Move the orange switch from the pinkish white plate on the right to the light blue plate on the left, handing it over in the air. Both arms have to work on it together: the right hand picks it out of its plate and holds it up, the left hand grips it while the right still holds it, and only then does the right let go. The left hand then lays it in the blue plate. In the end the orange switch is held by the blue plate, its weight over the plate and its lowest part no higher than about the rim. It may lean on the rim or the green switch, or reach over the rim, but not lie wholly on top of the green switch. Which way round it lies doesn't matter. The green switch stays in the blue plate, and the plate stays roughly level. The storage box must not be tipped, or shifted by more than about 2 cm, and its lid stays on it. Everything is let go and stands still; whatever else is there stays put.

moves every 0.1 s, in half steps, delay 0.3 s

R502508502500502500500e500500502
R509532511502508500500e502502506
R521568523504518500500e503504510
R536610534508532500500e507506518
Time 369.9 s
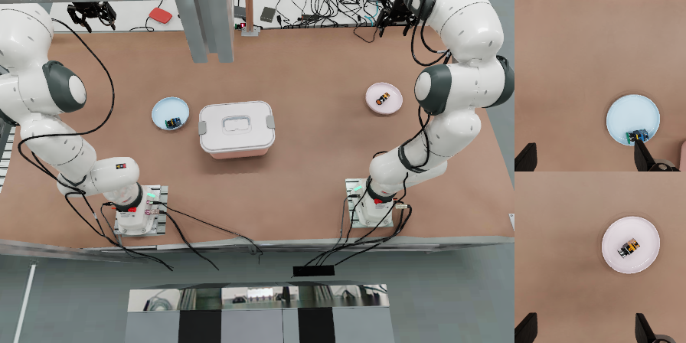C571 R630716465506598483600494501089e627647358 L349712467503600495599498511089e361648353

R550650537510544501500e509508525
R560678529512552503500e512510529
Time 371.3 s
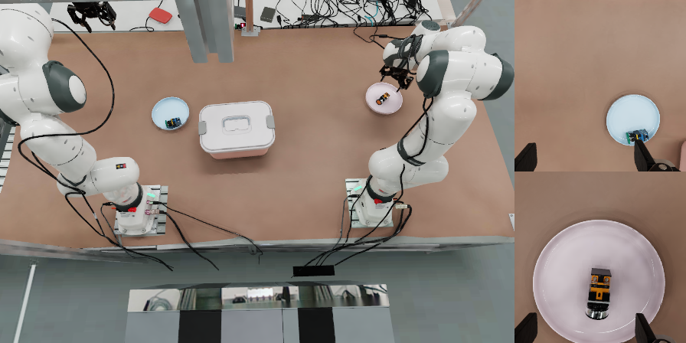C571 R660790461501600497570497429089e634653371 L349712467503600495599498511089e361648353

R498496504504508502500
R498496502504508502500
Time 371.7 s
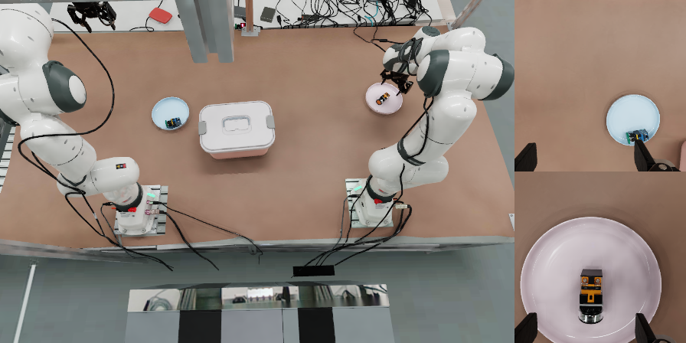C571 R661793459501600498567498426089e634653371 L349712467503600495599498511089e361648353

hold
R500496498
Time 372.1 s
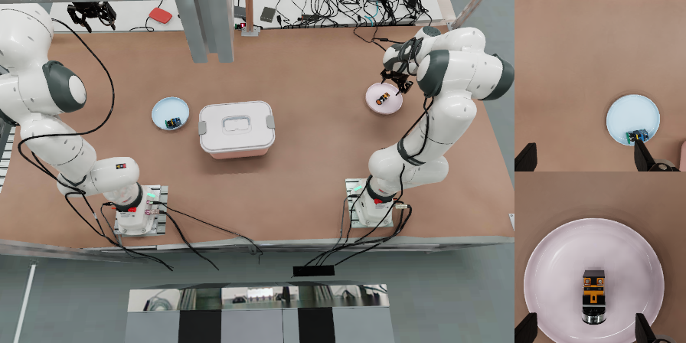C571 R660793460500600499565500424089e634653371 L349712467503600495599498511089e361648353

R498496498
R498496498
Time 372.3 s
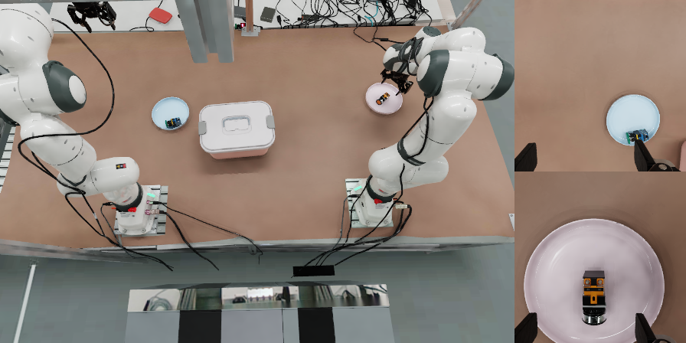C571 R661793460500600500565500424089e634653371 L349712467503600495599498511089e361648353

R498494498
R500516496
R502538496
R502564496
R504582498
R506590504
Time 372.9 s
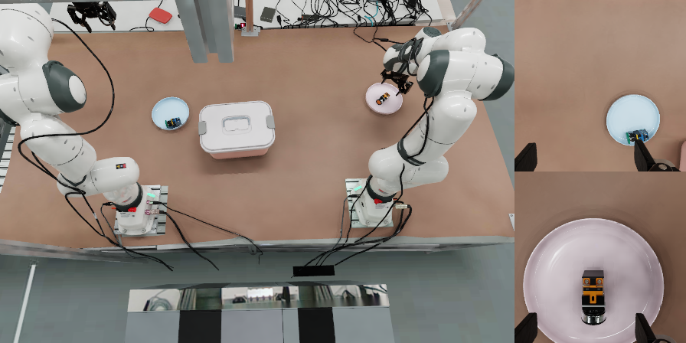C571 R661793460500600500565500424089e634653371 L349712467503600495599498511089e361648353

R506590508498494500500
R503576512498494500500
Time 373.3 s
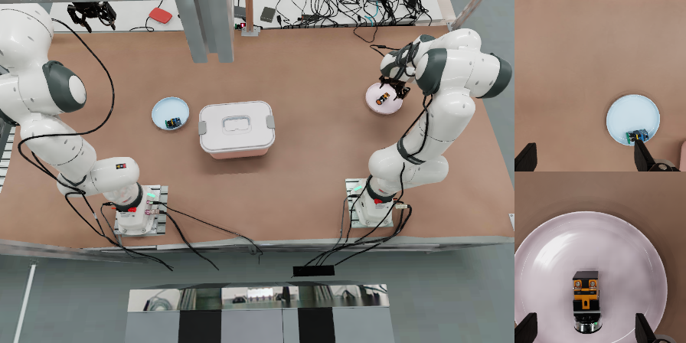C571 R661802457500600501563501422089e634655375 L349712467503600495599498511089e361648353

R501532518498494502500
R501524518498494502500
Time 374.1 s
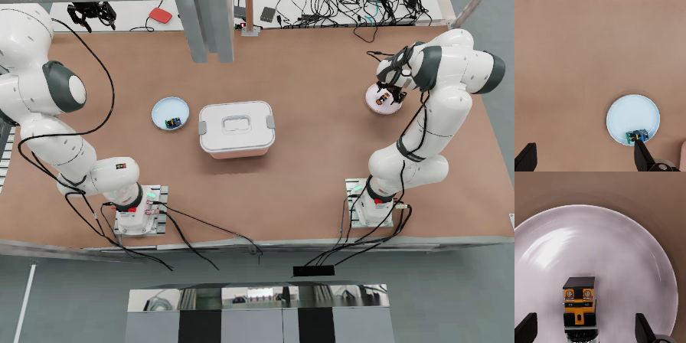C571 R661808457500600500563500423089e635658379 L349712467503600495599498511089e361648353

R502510508498498500460
R500502502500500500460
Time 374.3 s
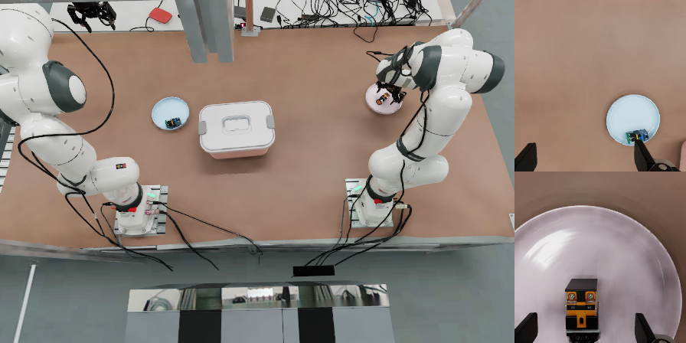C571 R661809458500600500564500423080e635659380 L349712467503600495599498511089e361648353

R498496498500500500460
R498492496500500500462
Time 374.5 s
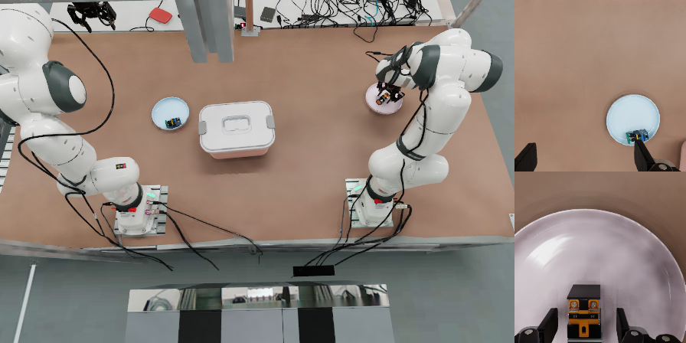C571 R661810459500600500565500424053e635660382 L349712467503600495599498511089e361648353

R498492496500500500471
R498492496500500500471
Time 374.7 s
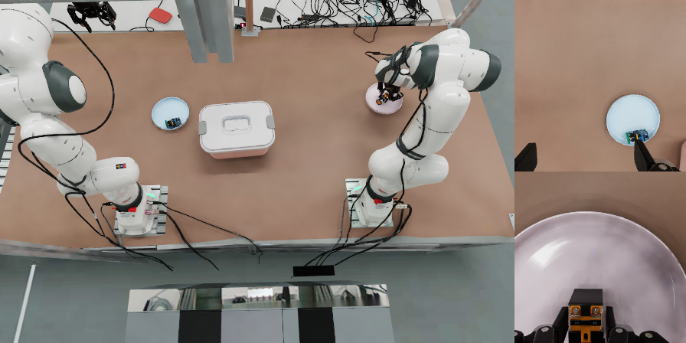C571 R661811460500600500565499424034e635661383 L349712467503600495599498511089e361648353

R498492496500500500471
R498492496
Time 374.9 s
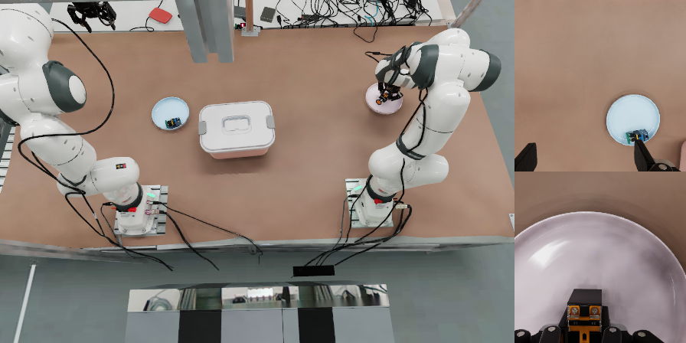C571 R661811460500600500565499424029e635661383 L349712467503600495599498511089e361648353

R498492496
R498492496
R498492496
R498466494 L522506497502502498500
R498442494 L546510493
R494418492500500502490 L571516490508506494500
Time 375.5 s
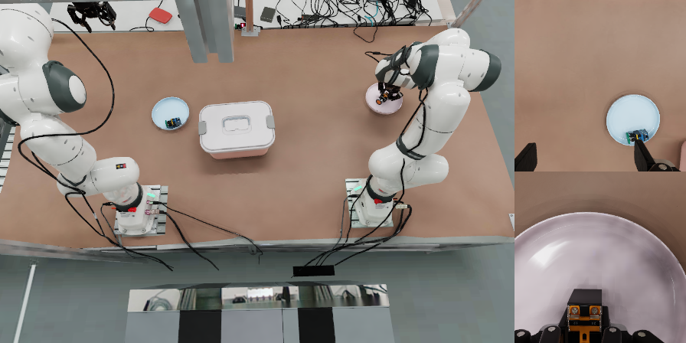C571 R661811460500600500565500424029e635661383 L349712467503600495599498511089e361648353

R491404489500498502490 L587518483513508491500
R477402487502496506490 L592516475519512485500
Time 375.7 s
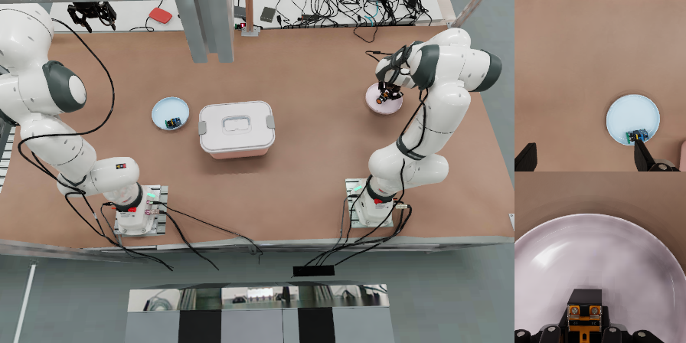C571 R661809460500600500565500424029e635659381 L351713468503600495599498510089e361648353

R465408482504496508490 L590512469523516481500
R445426479505492512490 L586512465527522479500
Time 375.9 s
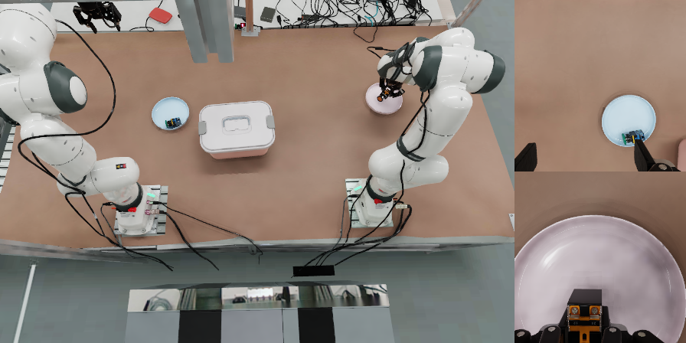C571 R660804461499600500565501424029e635657378 L355715468504600496600496508089e362648352

R425442480507490518490 L582512462529524478500
R411458481509488523490 L582514462529526478500
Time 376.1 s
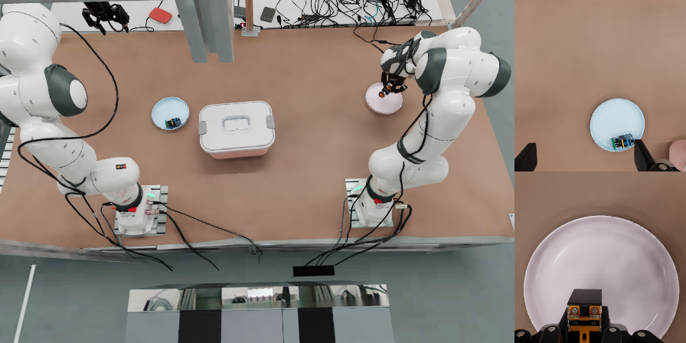C571 R658794461496600501566503425029e634653372 L364717468510600501599490504089e364647348

R405468483511488525490 L584516463529526478500
R405474483511488525490 L584516465529526478500
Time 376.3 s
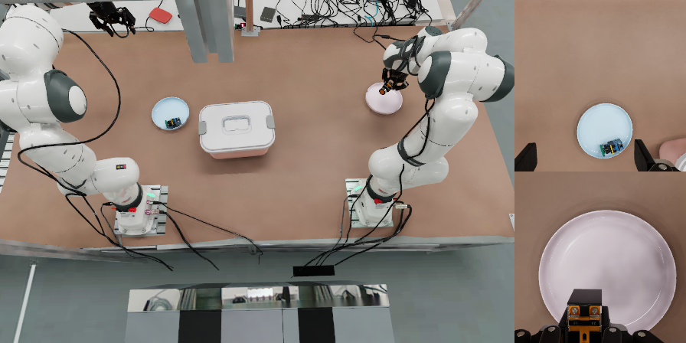C571 R655790461494600503567506426029e634651368 L369717468514599506599486499089e365645344

R407476483511488525490 L586516467531526478500
R407474485511488525490 L584514469531526478500
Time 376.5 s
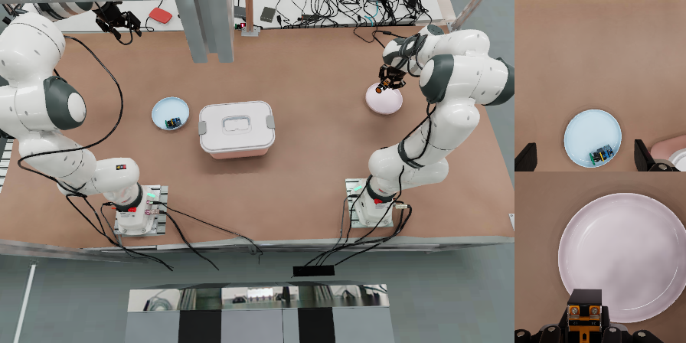C571 R648786460487599505569513429029e633650364 L376719466521597512598480491089e366644339

R407472485511488525490 L584514469531526478500
R407470487511490525490 L582512468531524478500
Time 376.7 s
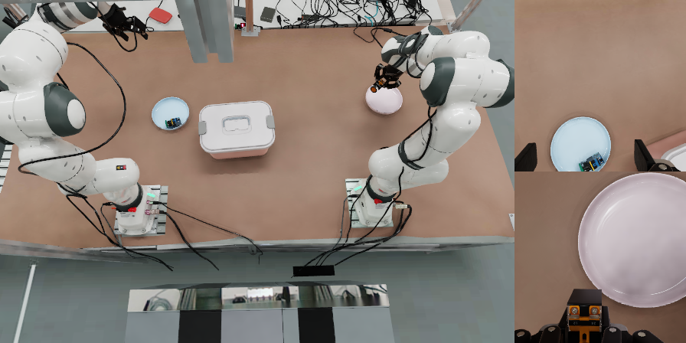C571 R641784459480598507570520431029e632649361 L382720465528594517595475483089e367644335

R407470487511490525490 L582512468531524476500
R407470487513490525490 L580510470531524476500
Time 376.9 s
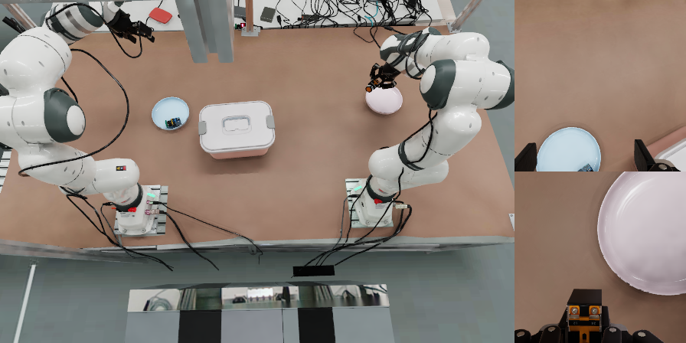C571 R634782459473596510571526434029e631648359 L389722464535591521592470474089e368643331

R407470487513488525490 L578510470531524478500
R407470485513488525490 L578508472531524478500
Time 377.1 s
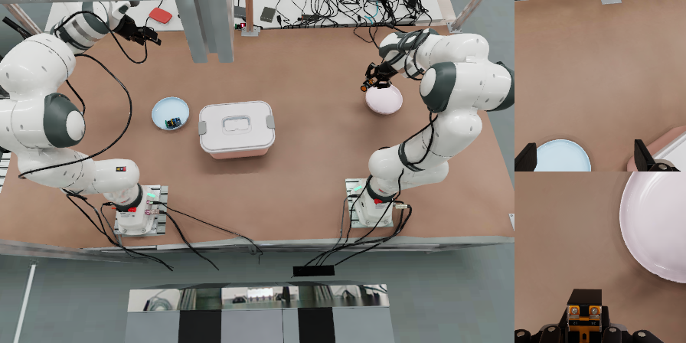C571 R625779458465593512570535438029e630647357 L398724463545586526587466464089e368643328

R409470487511488525490 L580508472531524478500
R409470487511490525490 L580508472531524478500
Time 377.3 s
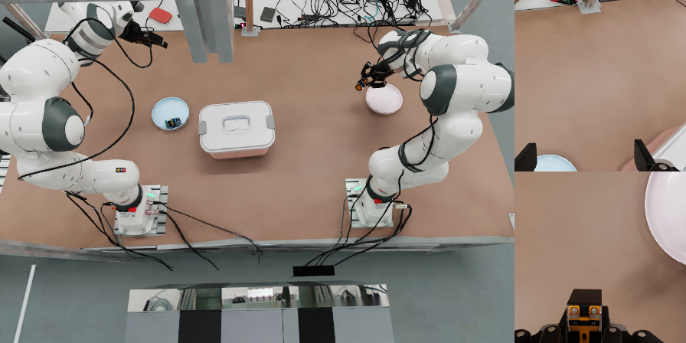C571 R617777458458590514570542442029e629646355 L405726461552580529582463456089e368643326

R408470489511490525490 L578508474531524478500
R408472489511490525490 L577508476531524478500
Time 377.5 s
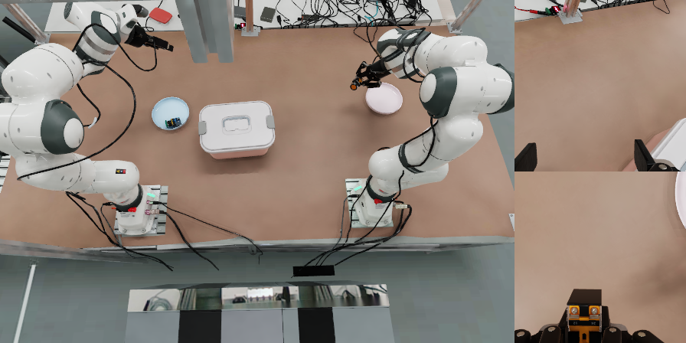C571 R610775457451586515569548446029e628646353 L411727460559575531576462448089e368643326

R409472487511490525490 L577508478531524478500
R411474487511490525490 L577510482531524478500
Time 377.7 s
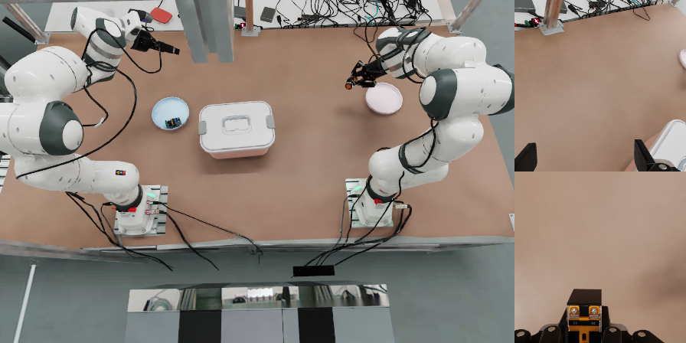C571 R604773457446583516567553449029e628646353 L416728459564570532572461442089e368643325

R411474487511490525490 L579514486529524478500
R410472489511490525490 L581516488529526476500
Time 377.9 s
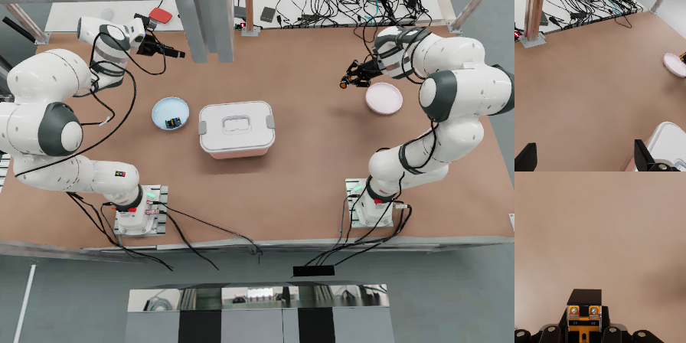C571 R597770456440579516565559453029e627646352 L423729457570563533565462434089e368643326

R410472489511490525490 L583516489529526476500
R412474489511490525490 L583516491529526476500
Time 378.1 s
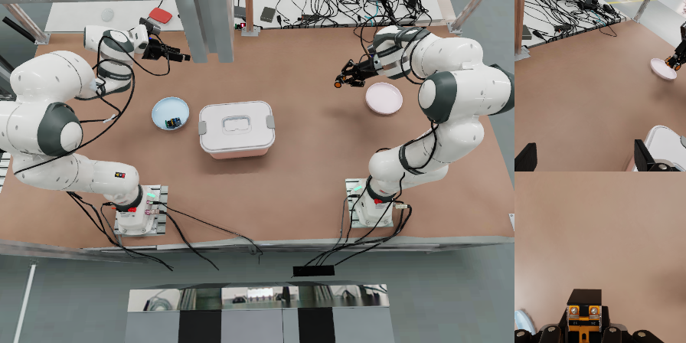C571 R588767455433572517561567458029e627646351 L430730455577555533557464426089e368643327

R412474491511490525490 L585516491529526476500
R412476491509490525490 L585512491530526474500
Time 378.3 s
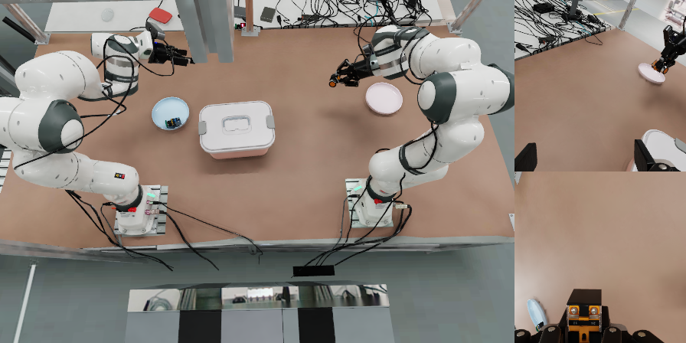C571 R583766455429568517559571461029e626646351 L435731454581549532552466421089e368643329

R412480493509490525490 L586510495530526474500
R410484495509490525490 L588508499530524474500
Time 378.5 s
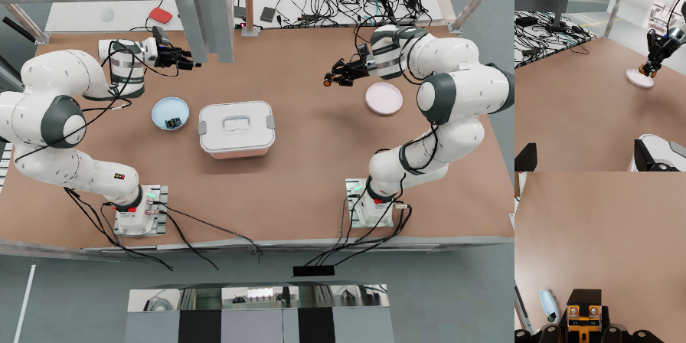C571 R574762454422561516554577467029e626646351 L443733452587540529542470414089e369644334

R410488497509490525490 L590508503530524474500
R410492501507490524490 L592510503530524474500
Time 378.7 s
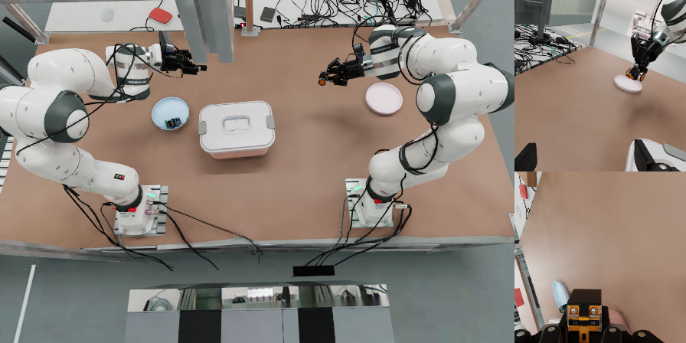C571 R568759453419556516550581470029e625646351 L448734450590534526536472411089e370644337

R410496503507488524490 L592510503530524474500
R407496509507488524490 L594510505530524474500
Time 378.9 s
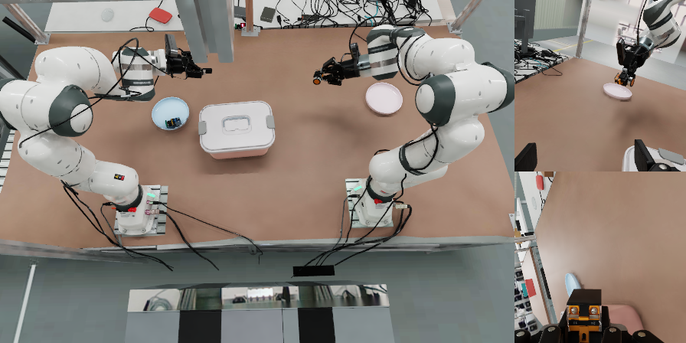C571 R561756452415550515545585474029e625646351 L454735449594527522528477407089e371645342

R405496513507488526490 L594510507530524474500
R403498515507490526490 L596508509525520477500
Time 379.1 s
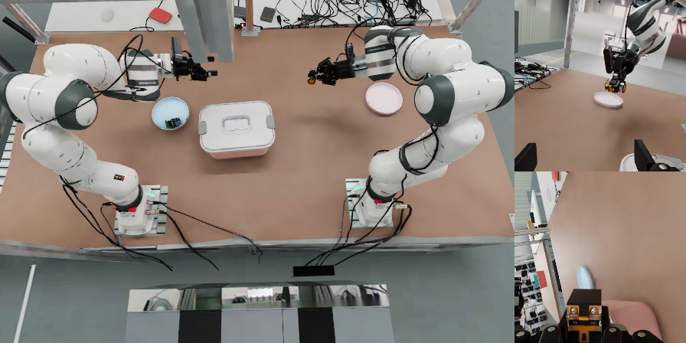C571 R555753450411544514540589479029e624646352 L460736448597519517520482404089e372647348

R403498515507490524490 L596506509523516479500
R403500515507490524490 L596502511517512485500
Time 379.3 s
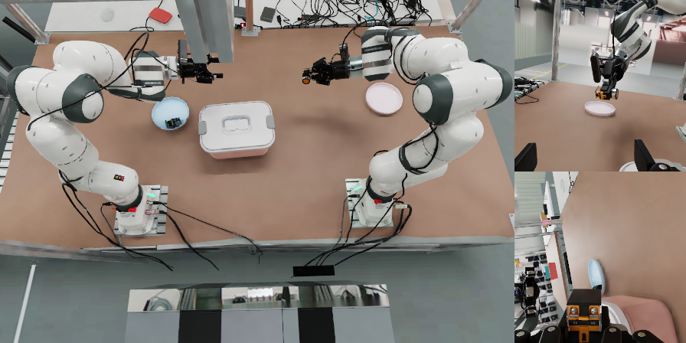C571 R548751449408537512535592483029e623646354 L467738447599512511513488402089e374649354

R403498515507488524490 L594498509513508489500
R403498515507488524490 L565494512508504492500
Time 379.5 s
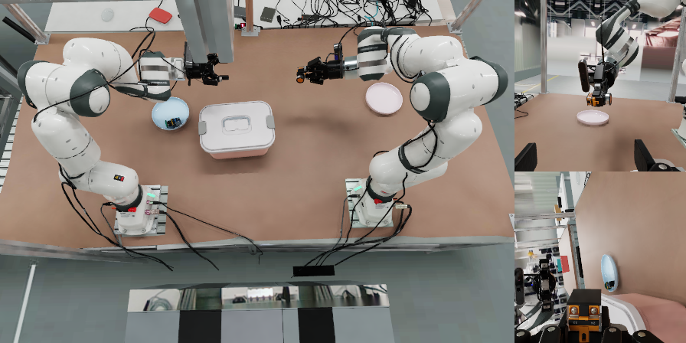C571 R539748449405528510527595488029e622647357 L475739446600505505506495400089e377653361

R401500515507488526490 L539492512506500494500
R401500515505490524490 L517494513
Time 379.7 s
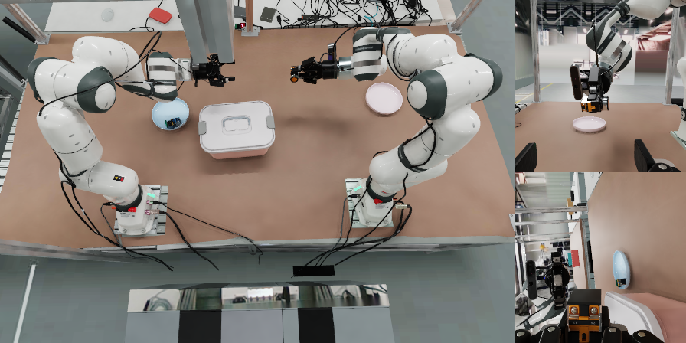C571 R534746448403523508523597491029e621648359 L480740446600503503503497400089e378655364

R401502515505490522490 L507496512
R427512516501494514490 L505496510
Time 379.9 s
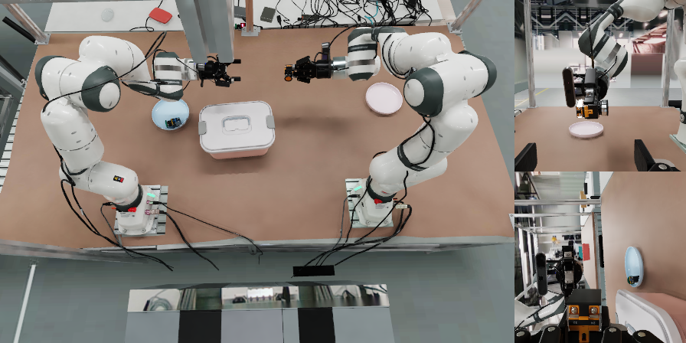C571 R525743448401515504515599496029e619650364 L486740446600501501501498400089e380657366

R433512516499496512490 L505496510
R439510517497496510490 L506496508
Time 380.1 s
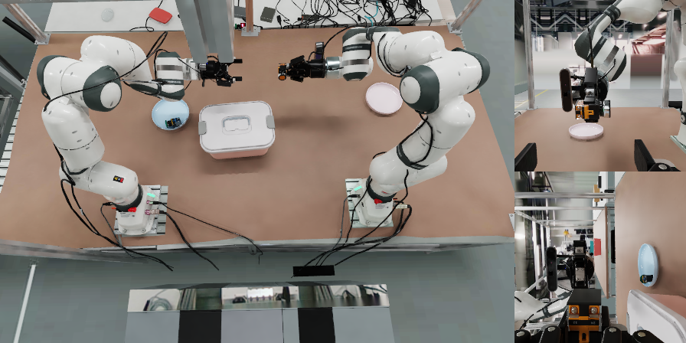C571 R520741447401510502510600498029e618651366 L486740446600501501501498400089e380657367

R441510515498498508490 L506500506
R451514513498498506490 L504502502
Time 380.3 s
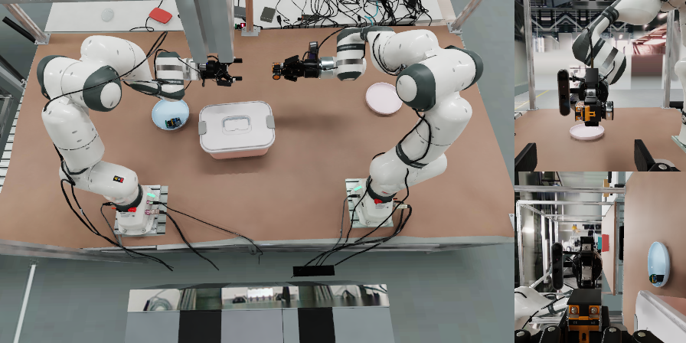C571 R514740447400506500506600500029e616652369 L486739447600500502502499400089e380657367

R455518514 L504502500
R461520514 L502502500
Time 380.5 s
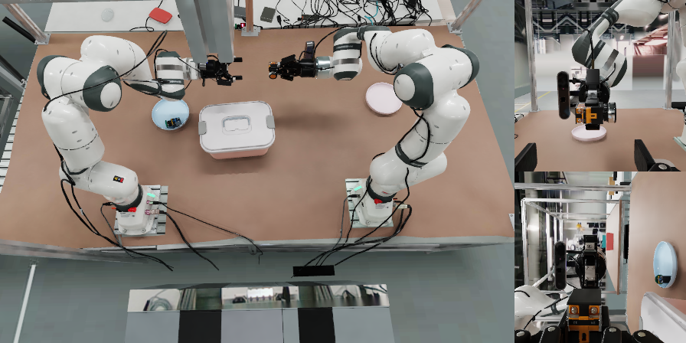C571 R510738447400503499503600501029e615653371 L486739447600500502502500400089e380657367

R463522516
R465524516
